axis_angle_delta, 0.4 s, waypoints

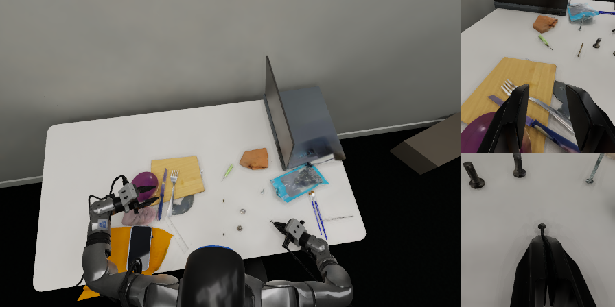R 211 -190 15, 48 75 -46, 83 -55 -2, 1. L 286 235 134, 44 -82 -38, -88 -47 0, 34. Camera 77 -13 1020, 38 0 -93, 3 -100 1

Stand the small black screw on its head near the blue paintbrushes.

right position: 0.2 0.6 2.4; rotation: 0.57 -0.76 0.31 2.3; gripper: 0.0
left position: 0.0 0.0 0.0; gripper: 3.5
